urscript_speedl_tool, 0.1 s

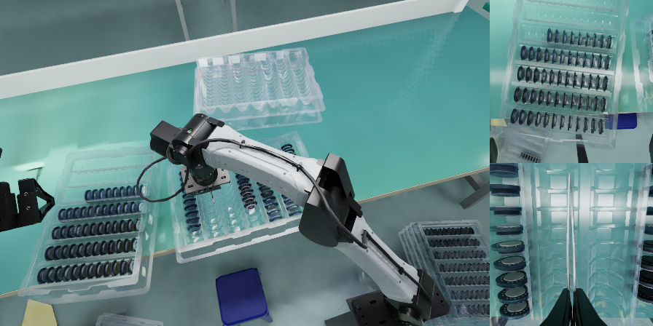R -123 591 335, -6 98 20, 96 0 28, 5. L -401 384 186, -13 87 48, 97 2 23, 98. Camera 699, -5 82 56, 100 6 0

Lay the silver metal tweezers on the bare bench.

speedl(in_tool([-0.002, 0.004, -0.002, 0.00, 0.00, 0.00]), a=5) # right
rq_move(255) # right
speedl(in_tool([0.000, 0.000, 0.000, 0.00, 0.00, 0.00]), a=5) # left
rq_move(0) # left
